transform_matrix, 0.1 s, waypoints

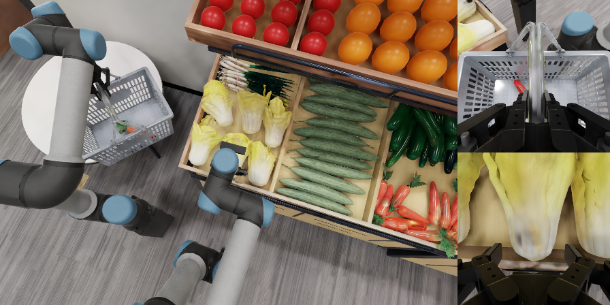R 341 -69 313, 17 4 -99, 21 -98 0, 81. L 323 440 502, -26 -42 -87, -85 52 1, 18. Camera 94 -199 1331, 29 16 -94, 48 -88 0
right matrix: 0.962 0.215 0.168 0.341 0.212 -0.977 0.037 -0.069 0.172 -0.001 -0.985 0.313; gripper: 0.081
left matrix: -0.449 -0.854 -0.264 0.323 -0.741 0.521 -0.424 0.440 0.499 0.005 -0.866 0.502; gripper: 0.018

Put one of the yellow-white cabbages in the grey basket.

right matrix: 0.963 0.214 0.166 0.343 0.210 -0.977 0.037 -0.068 0.170 0.000 -0.985 0.299
left matrix: -0.450 -0.853 -0.264 0.323 -0.741 0.522 -0.423 0.440 0.499 0.006 -0.867 0.502; gripper: 0.000
